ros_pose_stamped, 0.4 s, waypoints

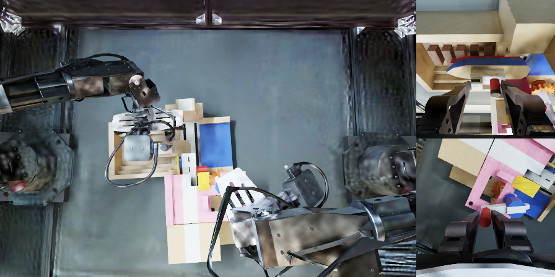R -76 -62 222, -1 0 -100, 87 50 -1, 16. L 54 124 96, -52 -5 -86, 7 -100 1, 46. Camera 0 1 699, 12 0 -99, 1 -100 0
right_pose: {position: {x: -0.0762, y: -0.0623, z: 0.2215}, orientation: {x: -0.499, y: -0.866, z: 0.002, w: 0.004}}
right_gripper: {position: 0.0160}
left_pose: {position: {x: 0.0541, y: 0.1241, z: 0.0961}, orientation: {x: 0.963, y: 0.032, z: -0.268, w: 0.016}}
left_gripper: {position: 0.0456}

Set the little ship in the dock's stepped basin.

right_pose: {position: {x: -0.0736, y: -0.0610, z: 0.2216}, orientation: {x: -0.501, y: -0.866, z: 0.002, w: 0.001}}
right_gripper: {position: 0.0000}
left_pose: {position: {x: 0.0563, y: 0.1433, z: 0.0951}, orientation: {x: 0.963, y: 0.036, z: -0.267, w: 0.015}}
left_gripper: {position: 0.0000}
